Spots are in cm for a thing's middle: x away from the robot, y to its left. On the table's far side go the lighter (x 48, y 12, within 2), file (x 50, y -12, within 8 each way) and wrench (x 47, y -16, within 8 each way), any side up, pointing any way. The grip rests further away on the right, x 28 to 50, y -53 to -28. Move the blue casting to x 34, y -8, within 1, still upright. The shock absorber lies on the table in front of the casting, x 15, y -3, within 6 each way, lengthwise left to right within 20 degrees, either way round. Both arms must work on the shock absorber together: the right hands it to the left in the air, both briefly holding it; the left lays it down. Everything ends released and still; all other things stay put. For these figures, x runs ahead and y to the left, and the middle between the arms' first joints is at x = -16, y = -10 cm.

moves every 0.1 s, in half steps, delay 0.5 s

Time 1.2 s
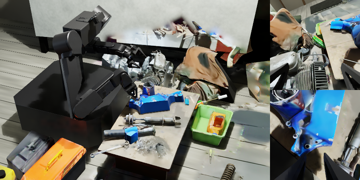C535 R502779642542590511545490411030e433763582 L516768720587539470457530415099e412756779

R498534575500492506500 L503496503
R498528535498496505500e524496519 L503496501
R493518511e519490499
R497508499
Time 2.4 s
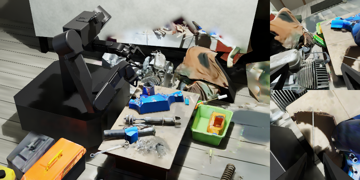C535 R502787676532592522558500419030e451765600 L515768722587539471458530415099e410754781

R505520509
R513538519500498500500
R513554517
R509552518e516494509
R502532516e520490501
R507524506
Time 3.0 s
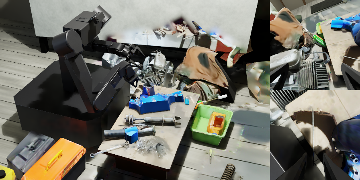C535 R503788677532592522558499419030e452765600 L515768722587539471458530415099e410754781

R514520508
R505520507
R502516510
R500516513e513492501
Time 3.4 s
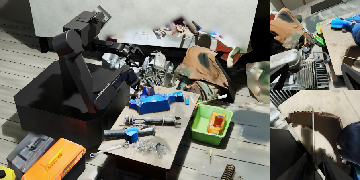C535 R504797679531593522559500419030e453765601 L515768722587539471458530415099e410754781

R498516511e515492501
R501504504
R503498503
R500498504
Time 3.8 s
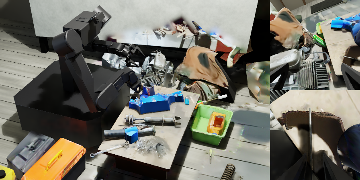C535 R507801679532593521558499419030e455764601 L515768722587539471458530415099e410754781

R500498504
R500504504
R500510504
R499512503
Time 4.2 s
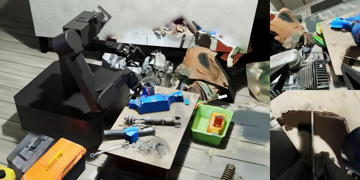C535 R507803680531593521559499419030e456763601 L515768722587539471458530415099e410754781

R497514503
R495518504
R494516502e506496500
R496514501e508494499
R494516500
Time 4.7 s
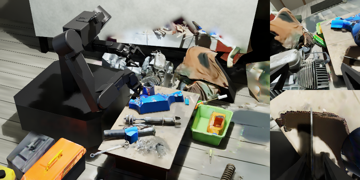C535 R507804680532592521558499419030e456763601 L515768722587539471458530415099e410754781

R500500500500500500500
R500500500500500500500
hold
R496502501
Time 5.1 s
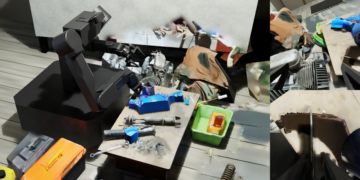C535 R508804680532592523558500419030e457763601 L515768722587539471458530415099e410754781

R496504501
R498506501
R498506501500500500470
R498504501500500500470
R497504499501502502484
R497504499
R499504498
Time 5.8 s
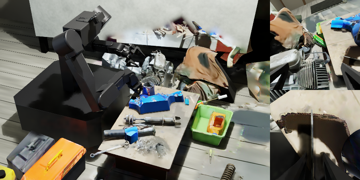C535 R508804681532592523559499419030e457762601 L515768722587539471458530415099e410754781

hold
hold
R497504499
R497504499
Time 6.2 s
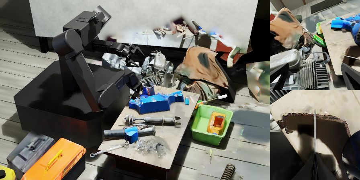C535 R508804681532592523559499420004e457762601 L515768722587539471458530415099e410754781

R497504499
R497504499
R497504499
R497504499
R497504499
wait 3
R498480501
R500456500
R506416500501504497497
R518382497502510493497
R541354495506510487497e566446488
R552348491507510485497e579428483
R562366471503510486497
R563386462505512490497
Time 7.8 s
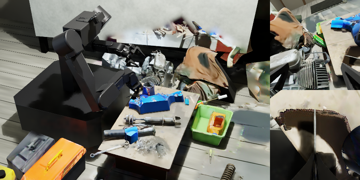C535 R506803679528594520556501417004e458762601 L515768722587539471458530415099e410754781

R574406442501516491497e563396451
R582418433498516488497e544408452
R583446420497520493497
R588460416499522496497
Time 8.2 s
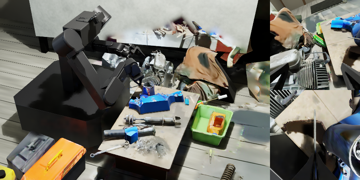C535 R512782674530594516545500411004e467753598 L515768722587539471458530415099e410754781

R594468409499526496497
R598472408498526494497e515436467
R595484411499524496497e517436472
R598486402492526495497
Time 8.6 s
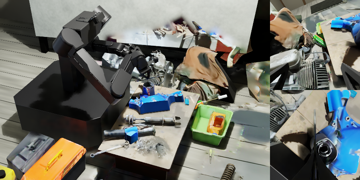C535 R526767664535593514534501406004e478737591 L515768722587539471458530415099e410754781

R587510412497526499497
R586518417499524498497
R581532425499524498497e517482511
R577546431499524498497e520488520
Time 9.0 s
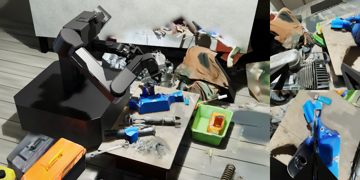C535 R544764648538592508517502402004e479731586 L515768722587539471458530415099e410754781

R565556450497518499497
R551574464500518500497
R534584477500516500497
R517598489501516504497
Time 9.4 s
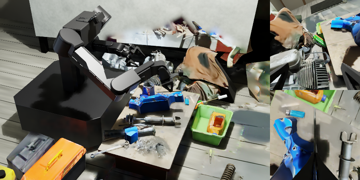C535 R559773629537593501499501400003e480727586 L515768722587539471458530415099e410754781

R507578502503510503497
R507546506503506501497
R510518505
R510510509
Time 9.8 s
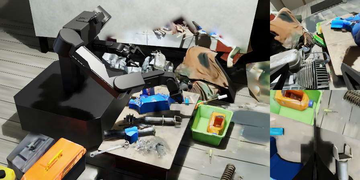C535 R570787619539592493487498401003e483729592 L515768722587539471458530415099e410754781

R508504516
R506500517
R508492516
R509492518
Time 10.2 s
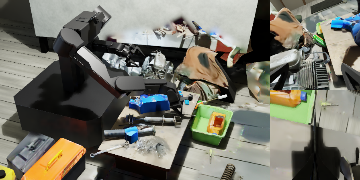C535 R571801617537592491481498402003e484733598 L515768722587539471458530415099e410754781

R508492516504498499521
R508492516504498499521
R508488516503498497516
R507488525503494497500
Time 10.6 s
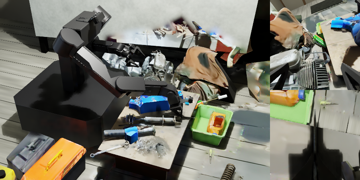C535 R570804617537593490480498402003e484734600 L515768722587539471458530415099e410754781

R507488525503496497500
R507490523503496497500
R506492521
R504492516
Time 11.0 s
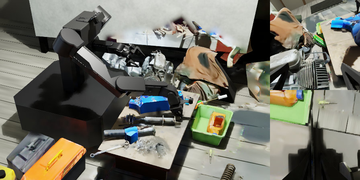C535 R571804616536593490479498402022e484734600 L515768722587539471458530415099e410754781

R503492507
R503496501
R501498497
R500498496
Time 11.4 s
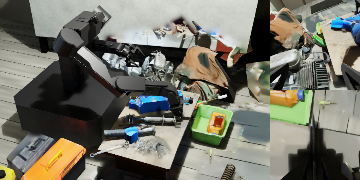C535 R571804618536593491480498402022e484734600 L515768722587539471458530415099e410754781

R500498496
R500498496
hold
hold
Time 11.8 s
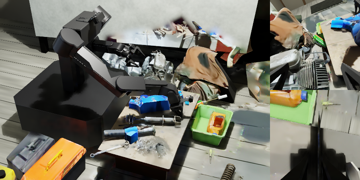C535 R571803619537592492481499402022e485734600 L515768722587539471458530415099e410754781

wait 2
R509500495499500496500
R515500490499500492500
R513502484497502493500
R512502481497502493500
R509504484
R504510483499504498500
R504514483
R503514490499502498500
R500510496
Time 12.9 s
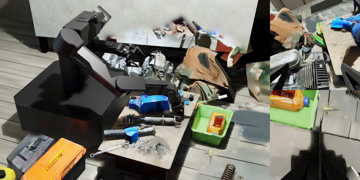C535 R574802619544589492483500401022e484734600 L515768722587539471458530415099e410754781

R497508499
R495510498
R496508500
R495508498
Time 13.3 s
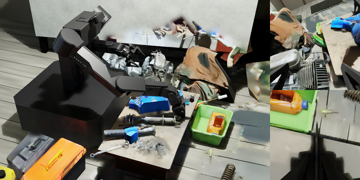C535 R576803617546588491482500402022e485734601 L515768722587539471458530415099e410754781

R497508499
R499504498
hold
hold
R500504500
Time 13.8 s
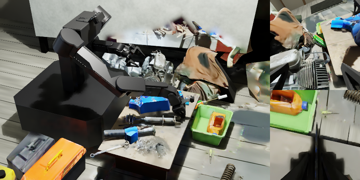C535 R576804617546588492482500402022e484734601 L515768722587539471458530415099e410754781

R497508499
R497508499
R497508499
R497506499
R497508499
R497508499
R497508499
R497508499
R497508499
R497508499
R497508499
R497508499
R497508499
R497508499
R497506499
R497506499
R497506499499500503477
R497506499499500503477
R496504491498502501490
R498504488
R498504494
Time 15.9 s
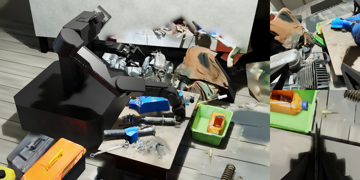C535 R576804617546588492482500402022e485735601 L515768722587539471458530415099e410754781

R497504497
R498504494
R499502496
R499502496
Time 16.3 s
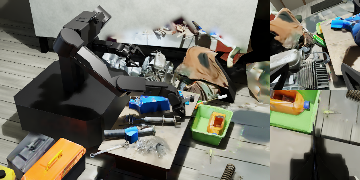C535 R576804619546588493483501402003e485734602 L515768722587539471458530415099e410754781

R499502496
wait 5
R499502496
hold
hold
hold
R499484498496498501497
R499466496493494503497
R504456499483482500497
R515450499475470496497
R522454500473466497497
R531452497474466493497
R535458497473468491497
R531470493474468493497
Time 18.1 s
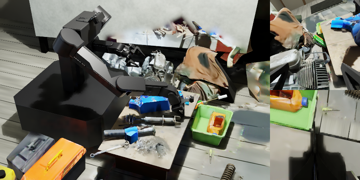C535 R574804618543590490483497401003e485734601 L515768722587539471458530415099e410754781

R526482495476472494497
R523488493480478492497
R520486503487484494497
R516484509494492496497
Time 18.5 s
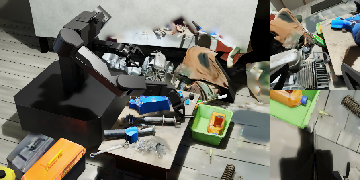C535 R575801615545587482506477403003e486730599 L515768722587539471458530415099e410754781

R518486513498494494497
R516490515498494494497
R514490520499494496497
R513486519499494496497
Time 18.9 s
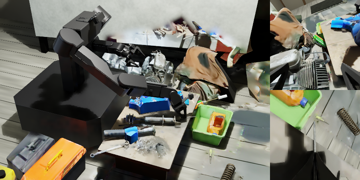C535 R577803612549584477518465408003e487729600 L515768722587539471458530415099e410754781

R513484519499494496497
R513484519499494498497
R513486519499494498497
R511488519499494496497
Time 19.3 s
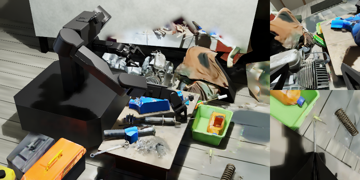C535 R577804610550583476517463409003e487729600 L515768722587539471458530415099e410754781

R511490517499496496497
R510490520499494498515
R510490520499494498515
R510490520499494498513
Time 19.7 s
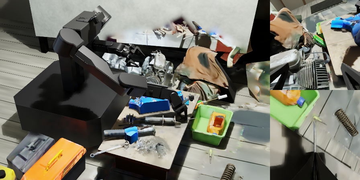C535 R578804610550583476518463409003e488729601 L515768722587539471458530415099e410754781

R506494528501492497500
R507494530501492497500
R507494530501492497500
R504494528502494499500
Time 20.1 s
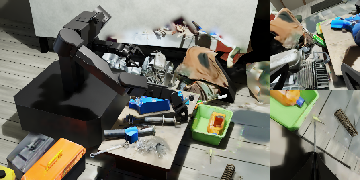C535 R578803609550583475517462409014e488728601 L515768722587539471458530415099e410754781

R504494528502494499500
R504494528501494497500
R504494528501494497500
R504494528502492499500
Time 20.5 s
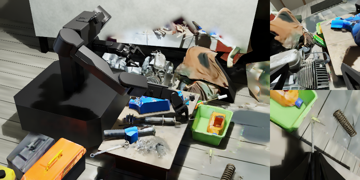C535 R579803609551582475517462409016e488728601 L515768722587539471458530415099e410754781

R504494528502492499500
R505496524
R503496520
R503496520
R503496520
R503496520
R503496520
R503496520
R503496520
R503496520
R503496520
R503496520
R492478524
R481460529
R474440533505494496500
R464434507
R454416513508498493500
R449400534514496491500
R444394549517494489518
R442396550517496489517
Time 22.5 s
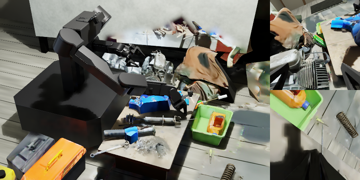C535 R576799616551583478520464409017e487728598 L515768722587539471458530415099e410754781

R434404552519498489526e461510459
R430412554519498489518e464516466
R419436562522498492526
R417444563520498490518
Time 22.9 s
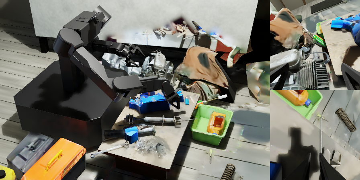C535 R563785620551584482518469407024e479727585 L515768722587539471458530415099e410754781

R414456566520500490527
R413466569520500490519
R410482574519498493524
R408492579518496496516e509514524
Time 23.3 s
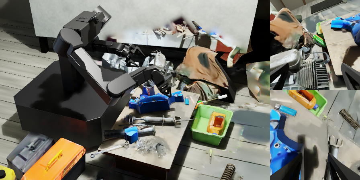C535 R549771631555583491516479404057e473730579 L515768722587539471458530415099e410754781

R412500578516496496509e520508531
R420498577511494494500
R443510558509496496500
R458530541506496500500
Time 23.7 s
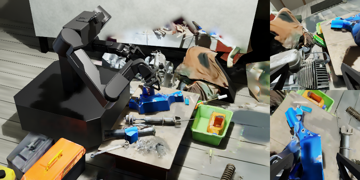C535 R532765643559580499511490401089e471735580 L515768722587539471458530415099e410754781

R480520514
R494506502
R506492498
R505492496
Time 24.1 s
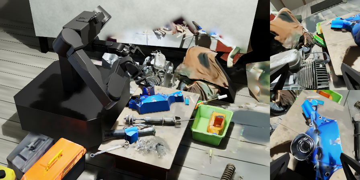C535 R517767656561579506512498401097e472739585 L515768722587539471458530415099e410754781

R506492498
R506492498
R506492498
R504494499
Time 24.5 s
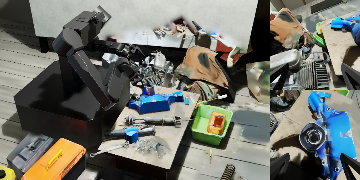C535 R514771658561579507512499401097e471743588 L515768722587539471458530415099e410754781

R502496499
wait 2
R519512506
R537528512502498499500
R528528507
R520540497498504507500
R523536500e496508506
R525538497500506504500
R518534497
R512532498
R509528496
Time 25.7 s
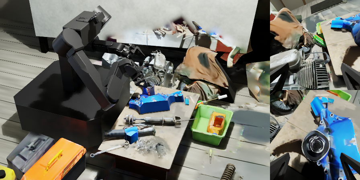C535 R519773661563577510516500401097e470745589 L515768722587539471458530415099e410754781

R509526496
R509524496
R507526497
R509524496
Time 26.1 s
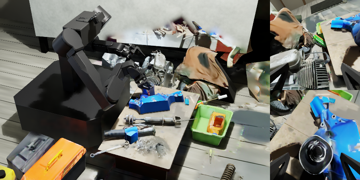C535 R523777661563577509515500401097e470746590 L515768722587539471458530415099e410754781

R506522498
R503518497
R499514498
R499514498
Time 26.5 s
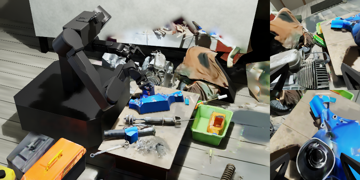C535 R525779661563577509514500401097e469747591 L515768722587539471458530415099e410754781

R499512498
R499512496
R499508498
R499506498
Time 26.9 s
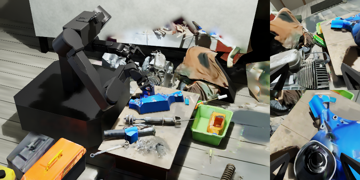C535 R526781661563577509514499401097e469748591 L515768722587539471458530415099e410754781

hold
hold
hold
hold
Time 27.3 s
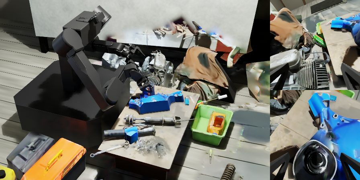C535 R526782661562578508513500401097e468748591 L515768722587539471458530415099e410754781

R500500500500500500460
R500500500500500500460
R500500500500500500460
R500500500500500500460
R500500500500500500460
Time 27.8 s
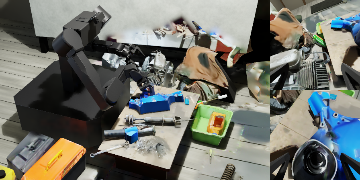C535 R526782661562578508513500401097e468749592 L515768722587539471458530415099e410754781

R500500500500500500460
hold
hold
hold
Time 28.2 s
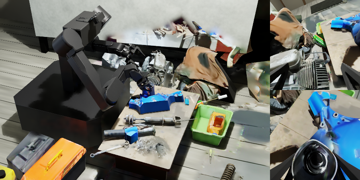C535 R526782661562578508513500401067e468748592 L515768722587539471458530415099e410754781

hold
R500480500
R500458500
R502438499499502498490
R511422500499504492490
R535418502499512485490
R553420504502520482490
R561440498499526485490
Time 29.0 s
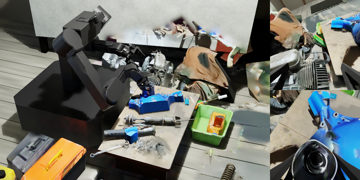C535 R525782661558581507511501401067e470747592 L515768722587539471458530415099e410754781

R564460489497530486490
R566472482495532487490
R565478480494534489490
R562488483494532489490
